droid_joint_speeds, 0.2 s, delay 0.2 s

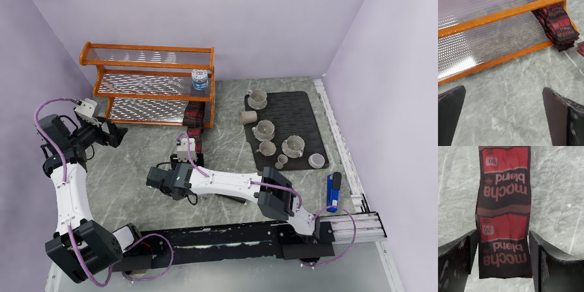R joints 73 125 108 -62 51 70, 241 92 127, 78 -12 -61, -9 -99 8, 57. L joints 25 72 59 -18 50 25, 362 340 257, 83 -47 -31, -49 -87 -1, 87. Camera -100 17 957, 45 -3 -89, -7 -100 0

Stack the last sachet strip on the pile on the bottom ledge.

[0.00, -0.03, -0.09, 0.09, -0.01, -0.03, 0.55, 0.00, 0.00, 0.00, 0.00, 0.00, 0.00, 0.00]
